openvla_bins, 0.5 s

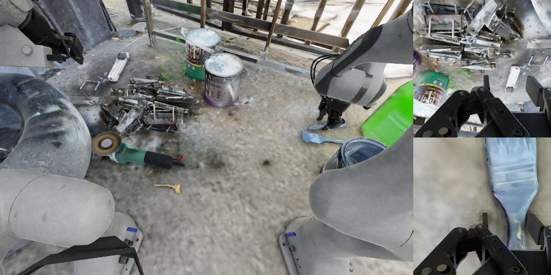R 506 -61 875, 0 57 82, 11 82 -57, 53. L -352 -202 514, -1 12 99, -100 -6 -1, 50. Camera 701, -1 -57 -82

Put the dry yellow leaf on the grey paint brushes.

128 128 128 128 128 128 154 128 128 128 128 128 128 146
